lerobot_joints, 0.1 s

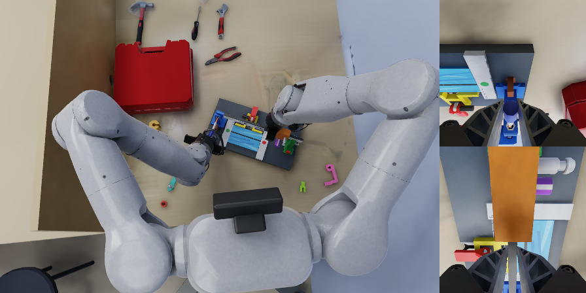R joints 34 -62 -72 -111 -82 -20 -9, 368 -155 107, 9 19 -98, -90 43 0, 8. L joints -13 -69 60 -124 59 28 -44, 372 43 91, 60 -28 -75, 42 91 0, 14. Camera 22 50 1057, 30 -3 -95, -10 -99 0
{"right_j1.pos": 34.1, "right_j2.pos": -62.4, "right_j3.pos": -72.2, "right_j4.pos": -110.7, "right_j5.pos": -81.9, "right_j6.pos": -20.1, "right_j7.pos": -9.1, "right_grip.pos": 10, "left_j1.pos": -12.9, "left_j2.pos": -68.7, "left_j3.pos": 60.4, "left_j4.pos": -124.1, "left_j5.pos": 59.3, "left_j6.pos": 28.1, "left_j7.pos": -44.2, "left_grip.pos": 17}

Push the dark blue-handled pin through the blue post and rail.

{"right_j1.pos": 33.1, "right_j2.pos": -62.8, "right_j3.pos": -71.9, "right_j4.pos": -110.2, "right_j5.pos": -81.9, "right_j6.pos": -19.7, "right_j7.pos": -8.5, "right_grip.pos": 0, "left_j1.pos": -12.9, "left_j2.pos": -68.7, "left_j3.pos": 60.4, "left_j4.pos": -124.1, "left_j5.pos": 59.3, "left_j6.pos": 28.1, "left_j7.pos": -44.2, "left_grip.pos": 0}
